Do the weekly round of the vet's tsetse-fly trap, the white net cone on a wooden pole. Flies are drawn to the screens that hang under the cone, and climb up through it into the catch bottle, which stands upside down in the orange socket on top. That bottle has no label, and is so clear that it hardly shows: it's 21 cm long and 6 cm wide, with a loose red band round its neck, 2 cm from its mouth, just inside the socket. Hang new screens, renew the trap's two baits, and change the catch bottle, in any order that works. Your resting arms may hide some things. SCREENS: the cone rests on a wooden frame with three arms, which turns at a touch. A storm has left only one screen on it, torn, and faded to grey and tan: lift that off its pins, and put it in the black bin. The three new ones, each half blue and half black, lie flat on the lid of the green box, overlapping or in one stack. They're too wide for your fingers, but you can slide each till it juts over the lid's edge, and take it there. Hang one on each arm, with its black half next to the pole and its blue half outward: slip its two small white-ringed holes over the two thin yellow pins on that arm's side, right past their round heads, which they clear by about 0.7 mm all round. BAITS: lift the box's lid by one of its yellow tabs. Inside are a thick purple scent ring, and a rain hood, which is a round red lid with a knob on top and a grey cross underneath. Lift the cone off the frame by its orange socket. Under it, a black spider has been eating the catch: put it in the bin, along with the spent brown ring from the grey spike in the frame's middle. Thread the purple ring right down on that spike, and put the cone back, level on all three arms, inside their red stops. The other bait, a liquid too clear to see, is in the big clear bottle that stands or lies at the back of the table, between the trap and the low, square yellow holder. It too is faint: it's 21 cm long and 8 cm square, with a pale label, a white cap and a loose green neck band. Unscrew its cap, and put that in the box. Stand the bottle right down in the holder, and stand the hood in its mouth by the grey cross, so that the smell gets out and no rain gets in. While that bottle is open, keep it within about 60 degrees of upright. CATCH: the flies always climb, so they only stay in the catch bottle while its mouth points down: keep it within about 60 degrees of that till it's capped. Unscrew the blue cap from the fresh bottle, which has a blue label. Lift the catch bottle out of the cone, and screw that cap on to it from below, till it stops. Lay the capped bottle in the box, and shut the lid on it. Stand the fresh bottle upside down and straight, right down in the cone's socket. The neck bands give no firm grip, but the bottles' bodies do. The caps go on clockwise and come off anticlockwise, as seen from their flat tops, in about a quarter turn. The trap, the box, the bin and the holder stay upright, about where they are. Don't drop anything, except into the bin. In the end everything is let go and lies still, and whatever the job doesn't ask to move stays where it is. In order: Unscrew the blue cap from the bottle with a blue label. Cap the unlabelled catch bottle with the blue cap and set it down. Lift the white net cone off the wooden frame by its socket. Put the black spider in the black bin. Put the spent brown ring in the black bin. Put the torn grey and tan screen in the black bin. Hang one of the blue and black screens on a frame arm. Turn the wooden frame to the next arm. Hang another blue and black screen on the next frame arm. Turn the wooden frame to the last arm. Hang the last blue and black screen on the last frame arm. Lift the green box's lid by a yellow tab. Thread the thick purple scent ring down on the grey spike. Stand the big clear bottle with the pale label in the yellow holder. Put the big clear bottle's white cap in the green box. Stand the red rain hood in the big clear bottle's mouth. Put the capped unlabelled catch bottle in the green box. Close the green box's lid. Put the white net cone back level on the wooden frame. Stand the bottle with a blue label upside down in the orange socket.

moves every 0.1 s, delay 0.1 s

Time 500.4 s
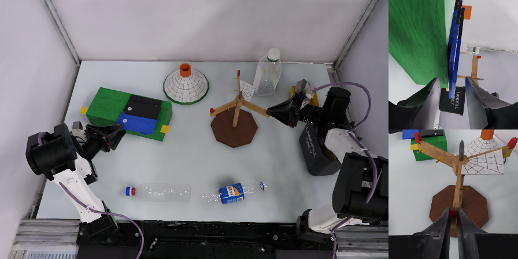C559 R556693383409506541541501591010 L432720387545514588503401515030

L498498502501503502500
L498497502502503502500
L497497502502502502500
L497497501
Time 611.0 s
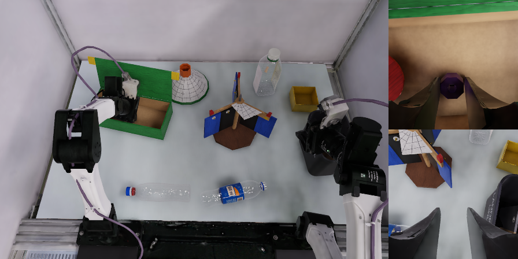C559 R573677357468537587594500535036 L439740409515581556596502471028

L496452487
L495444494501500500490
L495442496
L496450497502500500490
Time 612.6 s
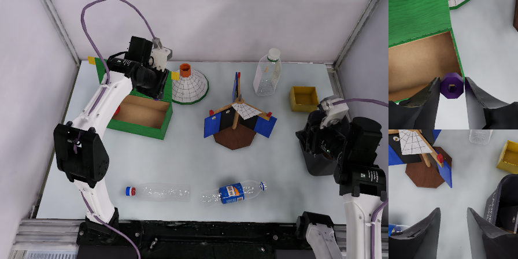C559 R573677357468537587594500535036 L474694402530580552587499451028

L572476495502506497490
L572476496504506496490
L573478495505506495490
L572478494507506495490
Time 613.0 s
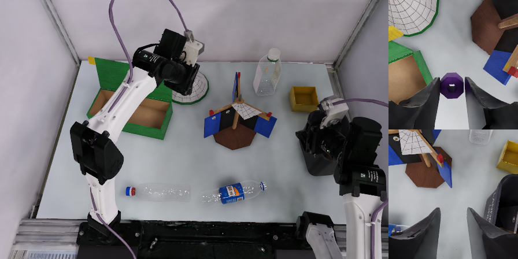C559 R573677357468537587594500535036 L498683398539575552581498442028

L572477494508506495490
L572476492510508495490
L572474491512509494490
L559486496510508495490
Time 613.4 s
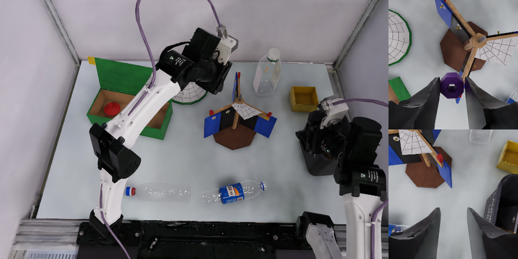C559 R573677357468537587594500535036 L522673393551566555574499433028

L547498502508506497490
L532515513505502499490
L524524522504500500490
L519528525503499500490
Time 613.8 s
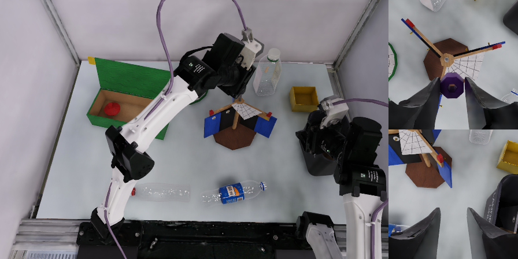C559 R573677357468537587594500535036 L536670389557561554569500427028

L518531524502499501490
L514527520
L510522516
L507515513
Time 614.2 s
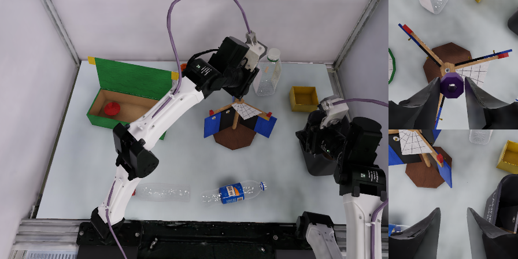C559 R573677357468537587594500535036 L539676392557562555569501428028

L506509512
L506509512
L505509511
L505510510
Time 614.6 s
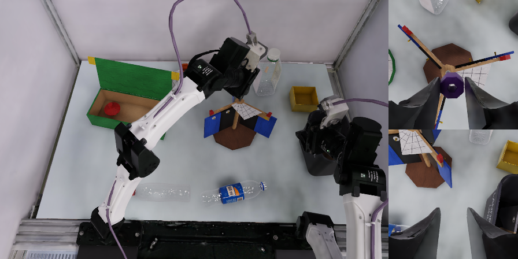C559 R573677357468537587594500535036 L540677393557561555569501428028

L504509507
L502506504
L500501502
L499499500
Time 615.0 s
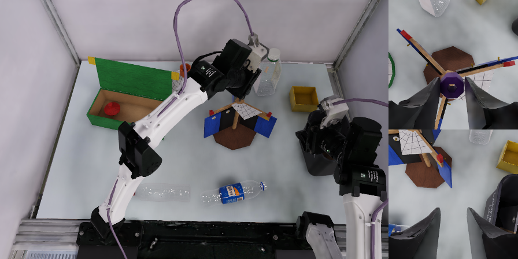C559 R573677357468537587594500535036 L541679395556561556569502428028

L498499500
hold
hold
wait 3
L499498499
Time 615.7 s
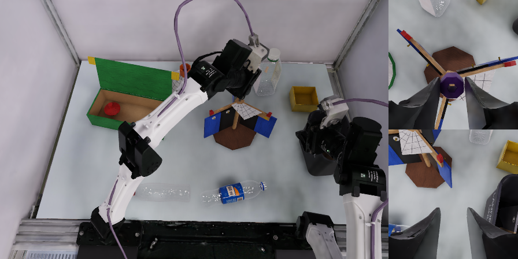C559 R573677357468537587594500535036 L541680395556561556569503428028

L499498500
L499498499
L496501502
L494505504500499499490
L494501504
L496490502503499497490
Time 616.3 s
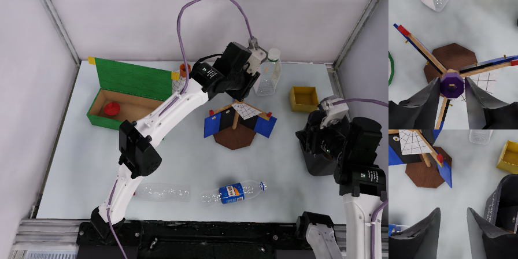C559 R573677357468537587594500535036 L540685396554564555569502428028

L498478500504500496490
L498477500504500496490
L498478500504500496490
L498478500504500496490
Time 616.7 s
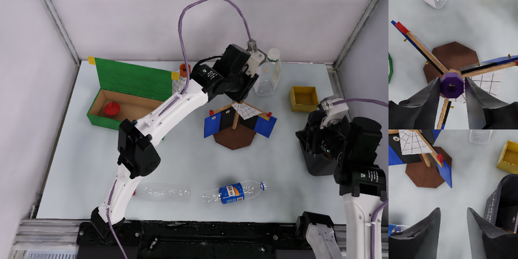C559 R573677357468537587594500535036 L540686396554564555570502428028

L498479500504500496490
L499485500502500497490
L500496499
L502506499
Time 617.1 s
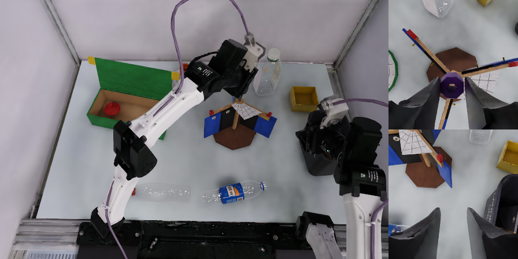C559 R573677357468537587594500535036 L539679397557559558570502429028

L502509499
L502509499
L502508499
L502508500
L501508500
L501508500
L501508500
L501507500
L501506500
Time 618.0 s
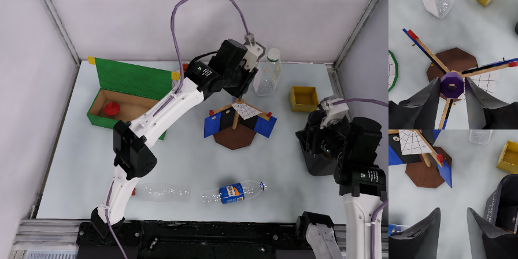C559 R573677357468537587594500535036 L539680397556559557570502429028

L500503499
hold
L500497499
L500497499
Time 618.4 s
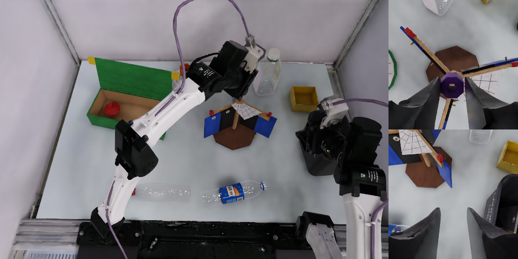C559 R573677357468537587594500535036 L540682397556561557570502429028

L500497499
L500497499
L500496499
L500496499
L500496499
L500496500
L500496500
L503499499502500499490
L506502498502501498490
L506506499
L504508499
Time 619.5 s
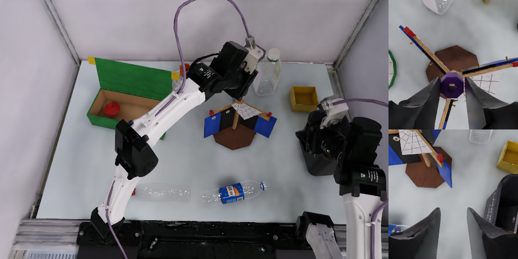C559 R573677357468537587594500535036 L540683397556561556570502429028

L503503499503500497490
L501501501503500497490
L501500501504500497490
L501502501503500498490
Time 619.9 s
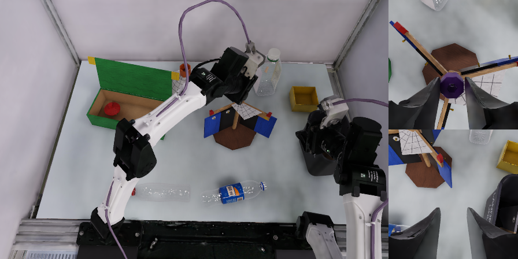C559 R573677357468537587594500535036 L540688396556562555569502428028

L500507500
L499512499501500500490
L499512499
L499512499
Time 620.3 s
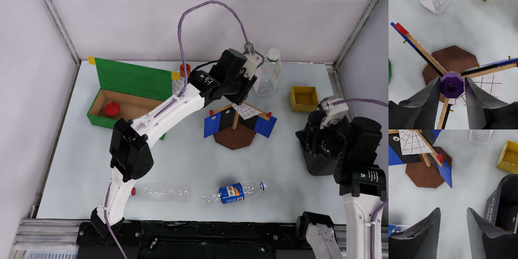C559 R573677357468537587594500535036 L540688396557559557569502428028

L499512500
L499512499
L499512499
L499512499
L499512499
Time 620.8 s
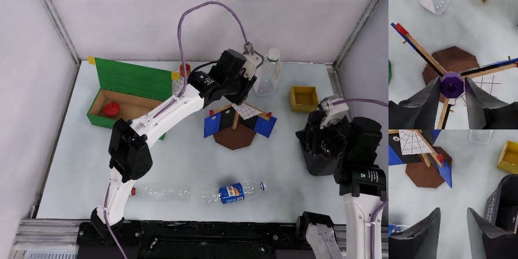C559 R573677357468537587594500535036 L540688396558559557570502428028

L499512500
L499512500
L499511500498500502490
L499511499498500502490
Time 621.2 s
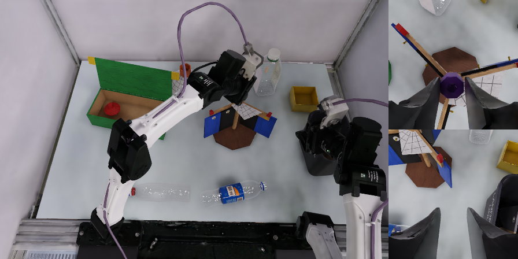C559 R573677357468537587594500535036 L540687396558558557570502428028

L499511500498500502490
L499511499498500502490
R506493521506505499504 L499508500498500503490
R512486541511509498500 L499505499498500503490
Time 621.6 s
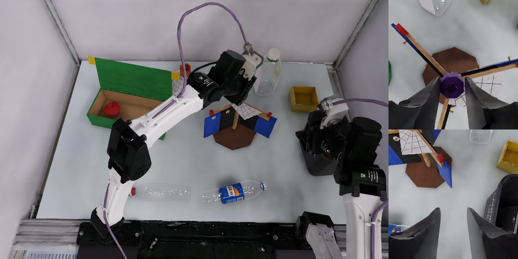C559 R573677357468537587594500535036 L540687396558558557570502428028

R514493562511514499515 L499505500498500503520
R514501574510517500512 L499505499498500503520
R509497580511519501529 L499505500498500503519
R505485582514520502521 L500497500
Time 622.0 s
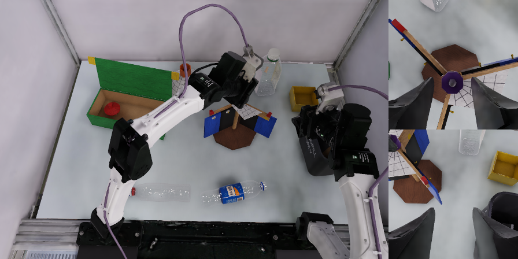C559 R575679373475535590596499528054 L540691396556561556570502428045

R502477583517518502527 L501486501
R501468585520517502514 L502481501503500497500
R499474583521515502516 L502480502503500497500
R496487579519513503507 L502482502503500497500
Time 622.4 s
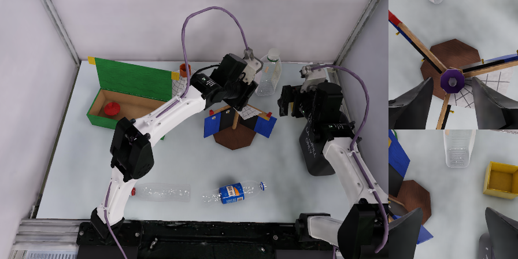C559 R574687397486535593599499515085 L540693396555563555570502428046

R494501566516511503505 L492477492501500499500
R494504559515509503500 L481474482
R494504551514508503500 L477464477
R493503547514507503500 L475452476502500498500
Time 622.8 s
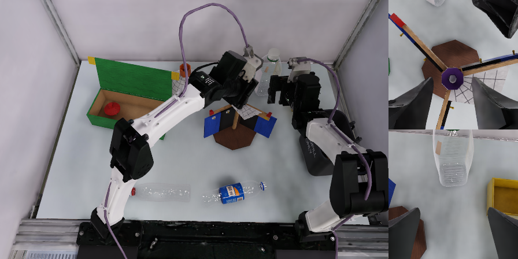C559 R572699414493533594600499508090 L538689395555563555570502428046

R492503539512506502500 L481461482502500498500
R492505532510505502500 L488478488
R494493523510504501500 L486493486499513498500
R497481518511503501500 L481500481498526497500
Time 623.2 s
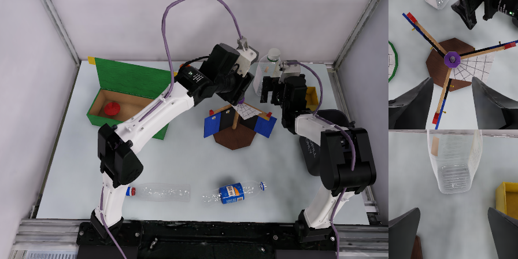C559 R570710422495532594600500505090 L534678390557560557569502428046

R498472515511503501500 L461501472499534494508
R499471513511503501500 L445493470501537489508
R499474512509503501500 L439489461504538484510
R499475511508503501500 L444486453507539479505
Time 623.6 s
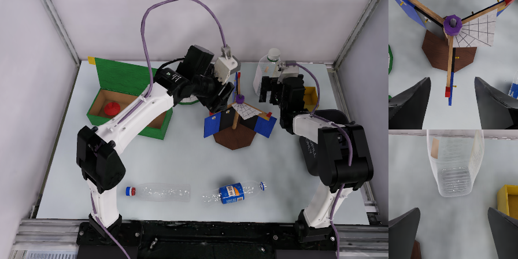C559 R570710424496530595600499504090 L518682384568562538551497414054

R498478509507502501500 L452490442509539475508
R498486506505501501500 L456494436510538473505
R500494502 L460498435511533472500
L462500435512528471500
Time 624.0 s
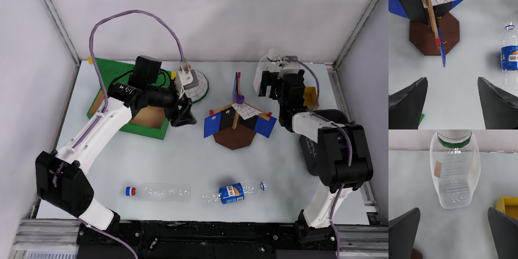C559 R569705427498523597600500503090 L497681370586547520525495403062

L471502444510521474500
L479502454508516478500
L492499470505513484500
L499500481502510489500
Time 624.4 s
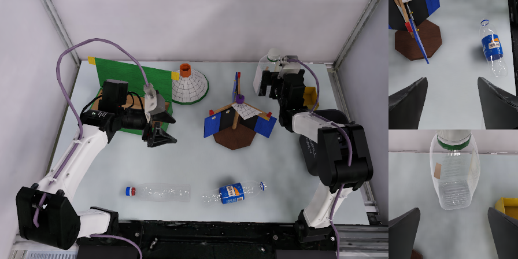C559 R569704427498523597600500502090 L485682356596528511511501401062

L502500488500508493500
L501503490498506494500
L501505490497505495500
L500505490496504496500
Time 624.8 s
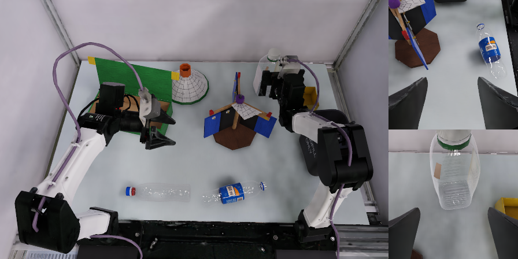C559 R569704427498523597600500502090 L485681354597523507506505400062

L500505492496503497500
L500502495498502497500
L500501496498502498500
L500501498
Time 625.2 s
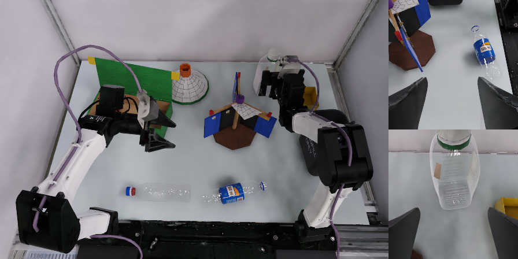C559 R569704427498523597600500502090 L485682353598520504504502400062

hold
hold
hold
hold
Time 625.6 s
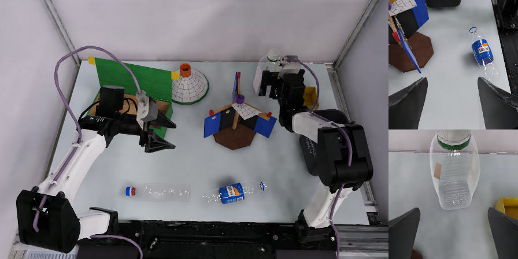C559 R569704427498523597600500502090 L485682352598519503502502400062

R500504514499494500500
R501507529499489500500
R503510541499488499500
R506521544497490498500
R500528535495493498500 L500498501
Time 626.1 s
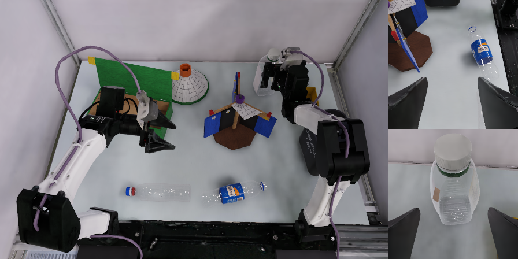C559 R571701436492519598600502508090 L485683352598519503502501400062

R493528530495494498500 L500498501
R491523527496496498500 L500498501
R492519527498497498500 L500498501
R494518518498498498500 L500498501
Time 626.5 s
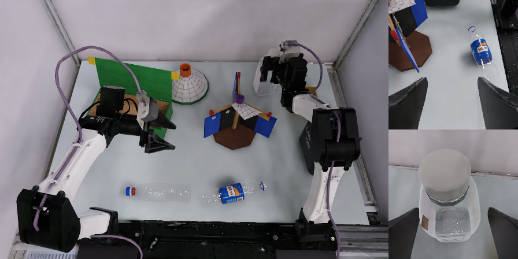C559 R571705446488520597599502512090 L485683352598519502502501400062

R495518509497498498500 L500498501
R496517501496498498500 L500498501
R495515500497498498500
R496514501497498498500
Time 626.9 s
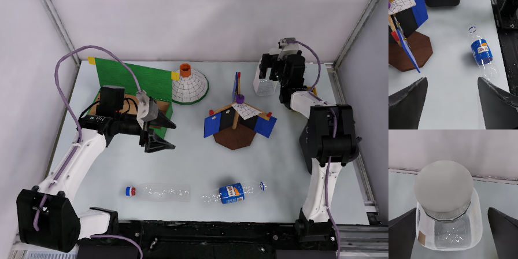C559 R571706450488520597599502512090 L485682352598519503502501400062

R496514501497498498500
R496513501497498498500
R496510500
R497506499
